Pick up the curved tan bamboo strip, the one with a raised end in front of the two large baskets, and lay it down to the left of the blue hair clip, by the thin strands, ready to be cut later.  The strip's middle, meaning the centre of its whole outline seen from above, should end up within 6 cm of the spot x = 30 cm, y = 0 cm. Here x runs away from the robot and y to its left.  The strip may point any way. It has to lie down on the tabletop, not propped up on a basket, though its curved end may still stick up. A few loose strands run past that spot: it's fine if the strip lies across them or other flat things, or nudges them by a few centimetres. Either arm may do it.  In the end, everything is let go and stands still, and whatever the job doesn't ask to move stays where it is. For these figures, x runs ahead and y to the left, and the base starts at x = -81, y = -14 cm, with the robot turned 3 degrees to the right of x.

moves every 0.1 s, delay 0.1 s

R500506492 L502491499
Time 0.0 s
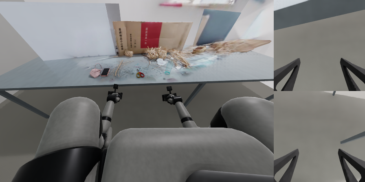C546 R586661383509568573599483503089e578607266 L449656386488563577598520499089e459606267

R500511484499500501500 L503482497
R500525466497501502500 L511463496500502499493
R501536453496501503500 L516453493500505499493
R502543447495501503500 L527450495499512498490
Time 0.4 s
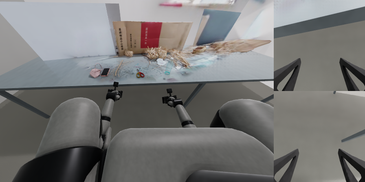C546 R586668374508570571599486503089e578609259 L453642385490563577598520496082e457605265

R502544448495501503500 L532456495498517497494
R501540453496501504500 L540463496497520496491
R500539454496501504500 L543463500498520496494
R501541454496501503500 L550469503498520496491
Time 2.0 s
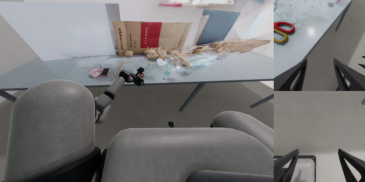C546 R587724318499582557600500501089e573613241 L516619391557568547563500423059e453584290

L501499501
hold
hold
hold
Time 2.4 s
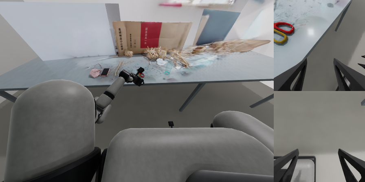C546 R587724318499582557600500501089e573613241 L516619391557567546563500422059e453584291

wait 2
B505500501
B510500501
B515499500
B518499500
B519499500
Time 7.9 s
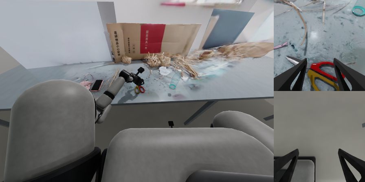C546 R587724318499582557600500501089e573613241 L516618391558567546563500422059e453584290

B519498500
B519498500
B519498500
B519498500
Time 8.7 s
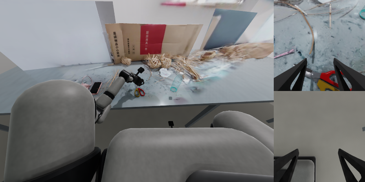C546 R587724318499582557600500501089e573613241 L516618391558567546563500422059e453584290

B519497500
B520497500
B520497500
B520498500
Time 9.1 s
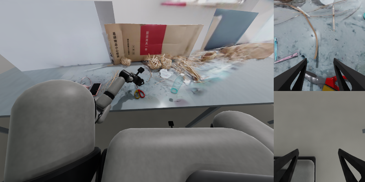C546 R587724318499582557600500501089e573613241 L516618391558567546563500422059e453584290

B519498500
B519498500
B519498500
B519498500
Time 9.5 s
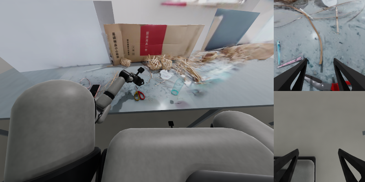C546 R587724318499582557600500501089e573613241 L516618391558567546563500422059e453584291

B519498500
B519498500
B514498500
B509499500
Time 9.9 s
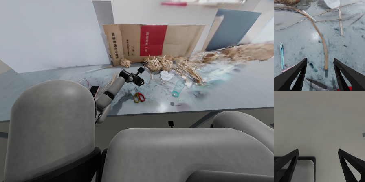C546 R587724318499582557600500501089e573613240 L516618391558567546563500422059e453584290

hold
hold
hold
hold
L509507493499503503472
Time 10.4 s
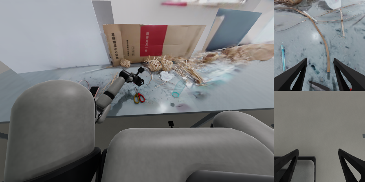C546 R587724318499582557600500501089e573613241 L516618391558567546563500422059e454584291

L518513486497505505472
L517524487495506506485
L508531493495505506500
L500526499498503504500
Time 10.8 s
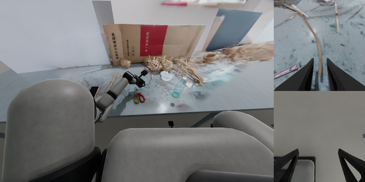C546 R587724318499582557600500501089e573613241 L521625387556573540558500418029e455583292

L501516499
L503505500500501499471
L503503499500500499471
L502501499500500500484
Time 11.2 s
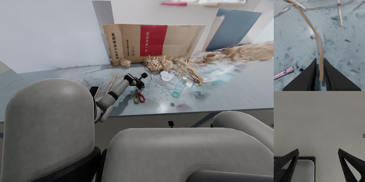C546 R587724318499582557600500501089e573613241 L521631388555574538556501417012e456583292

L501500499500500500494
L501500499500500500494
L500500499500500500494
L497491497
L495483494
L488473490
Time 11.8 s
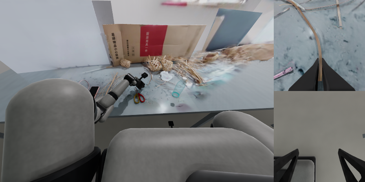C546 R587724318499582557600500501089e573613241 L522629387555574538556500417007e456583292

L482471485
L476474487
L474481488
L482492492
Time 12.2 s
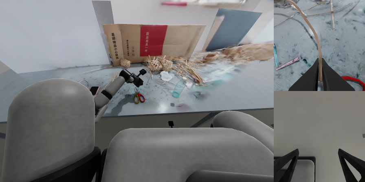C546 R587724318499582557600500501089e573613241 L515617382555574539556501417007e448581289

L492500496
L499502497
L500501498
hold
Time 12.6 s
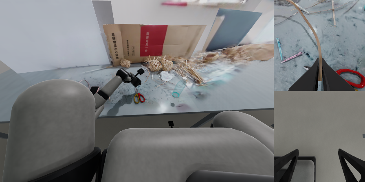C546 R587724318499582557600500501089e573613241 L513617381555574539556501417007e445581288

L499500498
hold
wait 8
L490500498500498500495
L479499497500496500494
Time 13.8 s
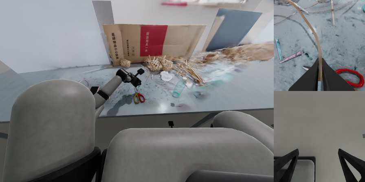C546 R587724318499582557600500501089e573613241 L512616380556574538557500418007e444581286

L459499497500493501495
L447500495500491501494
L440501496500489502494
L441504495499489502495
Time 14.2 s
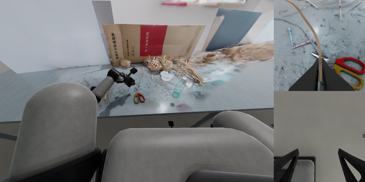C546 R587724318499582557600500501089e573613241 L493614379551574545566500425000e437581280

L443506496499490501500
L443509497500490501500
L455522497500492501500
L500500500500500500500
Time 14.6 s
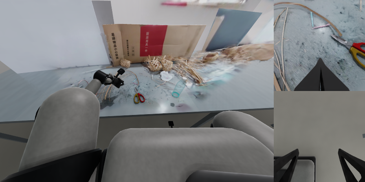C546 R587724318499582557600500501089e573613241 L473616378544574551575501434000e431582273

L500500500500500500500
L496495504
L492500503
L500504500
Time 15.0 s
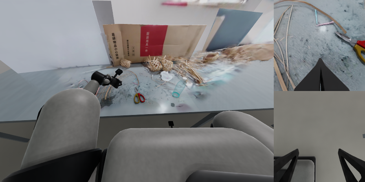C546 R587724318499582557600500501089e573613241 L471616378543574551576501435000e430582271

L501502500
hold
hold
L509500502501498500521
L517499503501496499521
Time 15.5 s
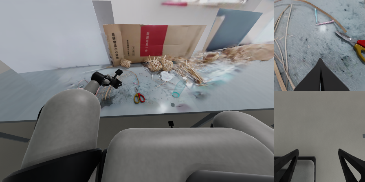C546 R587724318499582557600500501089e573613241 L471617378542574552576501436005e432584272

L534498506502491498535
L546496509504488497521
L555496509504487496530
L552497509503486497520
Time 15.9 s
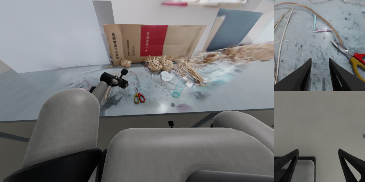C546 R587724318499582557600500501089e573613241 L483617380537572559584502446043e442591275

L546497508503488497511
L542499507503489497500
L525503505501491498500
L518504502500495498500
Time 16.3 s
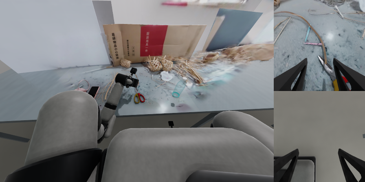C546 R587724318499582557600500501089e573613241 L503615384529567568592500461057e461600278

L505501502
hold
hold
hold
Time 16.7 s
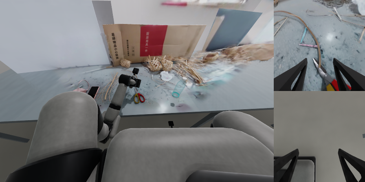C546 R587724318499582557600500501089e573613241 L504615384528567569593500463057e465601278

hold
hold
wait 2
L502512503499500499469
L504524506497499497469
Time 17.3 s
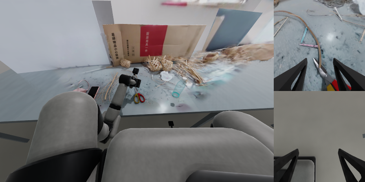C546 R587724318499582557600500501089e573613241 L504617385527567569593500463045e466601278

L504532504496499496482
L503530502498500496500
L501521501
L499515500
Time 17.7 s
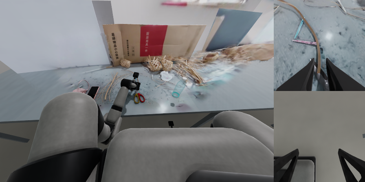C546 R587724318499582557600500501089e573613241 L505629386529568567593495465026e467602277

L499505501
hold
hold
hold
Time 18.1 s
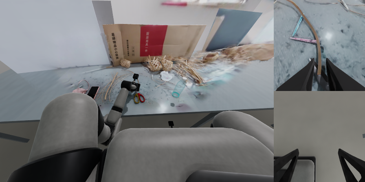C546 R587724318499582557600500501089e573613241 L505630386530568567593495464026e467602277

hold
hold
hold
L499501500
L499502500
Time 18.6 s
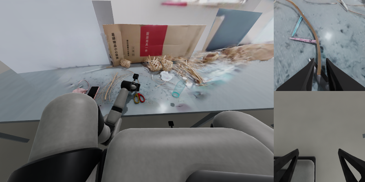C546 R587724318499582557600500501089e573613241 L505630386530568567593494464026e467602276

L499502500499500500475
L499503500499499500475
L500502499499500500488
L499502499499500500495
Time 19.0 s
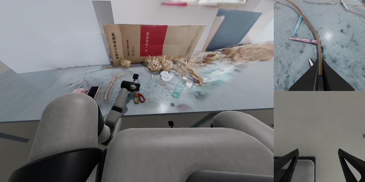C546 R587724318499582557600500501089e573613241 L505630386530568567593494464007e467602276

L500502500500500500495
L500502500500500500495
L500492500
L500483500
L497474498498500502495
L493467499497499504495
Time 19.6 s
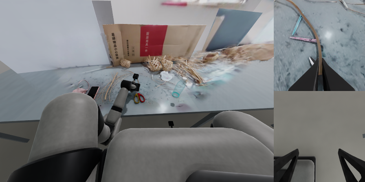C546 R587724318499582557600500501089e573613241 L504629384529571564593495464007e467601278

L491467501498499505495
L492474500498500505495
L495487499499500503494
L498493500
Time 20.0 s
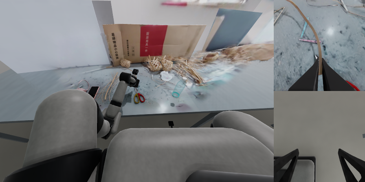C546 R587724318499582557600500501089e573613241 L502619385524574562593500464007e466599282

L500497500
L500498500
L500498500
L500498500
L500498500
hold
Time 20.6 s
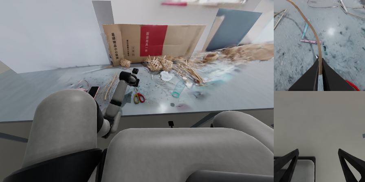C546 R587724318499582557600500501089e573613241 L502618385524574563593500464007e466598282

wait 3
L494500496500501500495
L489500493500503500494
L475502489499506501495
L467503487499508501495
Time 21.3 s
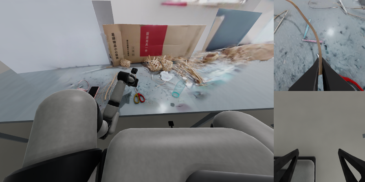C546 R587724318499582557600500501089e573613241 L498617382527574562592499460007e460597280

L460503489500508501495
L462503490500509501495
L462508492499509501494
L462510494500508501495
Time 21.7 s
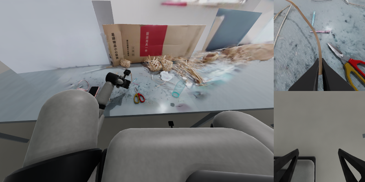C546 R587724318499582557600500501089e573613241 L484618379533574559587500451007e446594275

L471519495500507501494
L480528496499505501494e481489489
L489530496498503500494
L496526496
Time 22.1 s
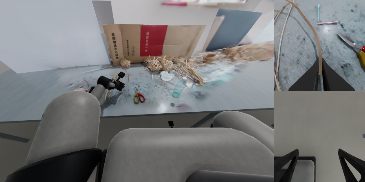C546 R587724318499582557600500501089e573613241 L473625378537574557583501444007e436589270

L501517498
L501513498
L500507500
L501505500
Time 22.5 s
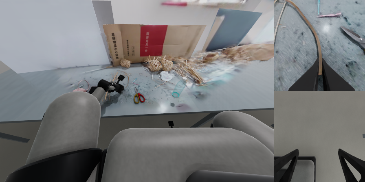C546 R587724318499582557600500501089e573613241 L473629378538574556583500444007e435589269

L502504499
L501503499
L501503499
L502503499
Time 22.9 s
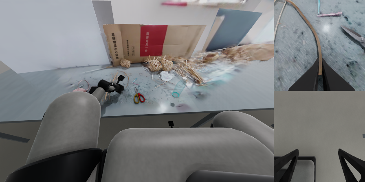C546 R587724318499582557600500501089e573613241 L473629377538574556583500444007e435589269

L501502500
hold
hold
L500502499
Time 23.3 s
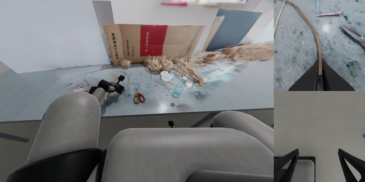C546 R587724318499582557600500501089e573613241 L473630377538574556583500444007e435589269

hold
hold
L500501500500500500525
L500501500500500500525
L500499500500500500520
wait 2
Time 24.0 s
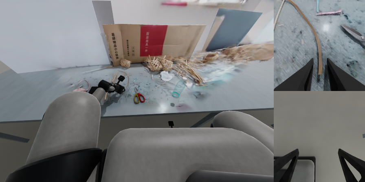C546 R587724318499582557600500501089e573613241 L473631377538574555583500444030e435589269

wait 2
L499488500
L498478499
L497461495503500498500
L493450493505500497500
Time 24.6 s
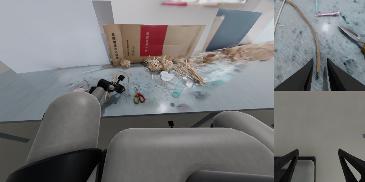C546 R587724318499582557600500501089e573613241 L473623376539573556583499444030e434589268

L491455488506500496500
L492463485506500495500
L494481484503500496500
L496489489502500497500
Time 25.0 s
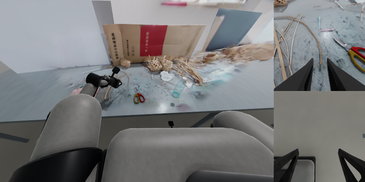C546 R587724318499582557600500501089e573613241 L470607373542566563583501444030e431588264

L498496494
L500499497
L502500498
L501499498
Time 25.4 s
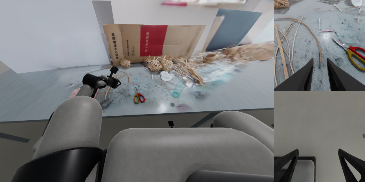C546 R587724318499582557600500501089e573613241 L469605371543564564583500444030e431589262

hold
hold
hold
hold
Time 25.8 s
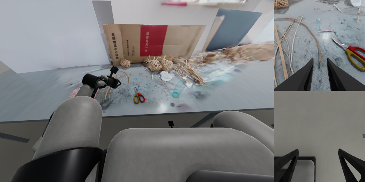C546 R587724318499582557600500501089e573613241 L469605371543564564583500444030e431589261

hold
hold
hold
hold
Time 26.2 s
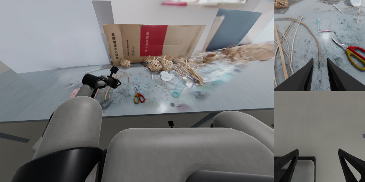C546 R587724318499582557600500501089e573613241 L469605371543564564583500444030e431589261

hold
hold
hold
hold
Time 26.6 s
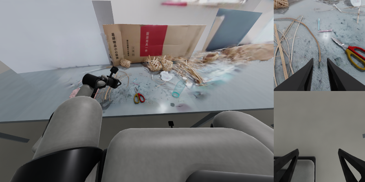C546 R587724318499582557600500501089e573613241 L469605371543564564583500444030e431589261

hold
hold
